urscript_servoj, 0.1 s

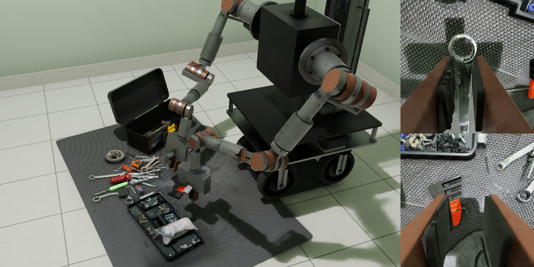R joints -65 89 56 -73 7 75 28, 454 -89 133, 30 9 -95, 30 -95 0, 23. L joints -118 -97 153 -60 -23 78 -99, 423 99 105, 1 0 -100, 50 -87 0, 13. Camera 871 1412 1381, -28 -78 -56, -94 34 0
servoj([-1.1421, 1.5618, 0.9724, -1.2682, 0.1151, 1.3175, 0.4910]) # right
rq_move(175) # right
servoj([-2.0636, -1.6849, 2.6749, -1.0468, -0.3940, 1.3637, -1.7308]) # left
rq_move(210) # left

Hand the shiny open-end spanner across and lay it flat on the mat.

servoj([-1.1602, 1.5583, 1.0533, -1.2033, 0.0380, 1.2831, 0.6567]) # right
rq_move(176) # right
servoj([-1.9834, -1.6547, 2.6399, -1.1004, -0.3368, 1.3597, -1.4803]) # left
rq_move(255) # left
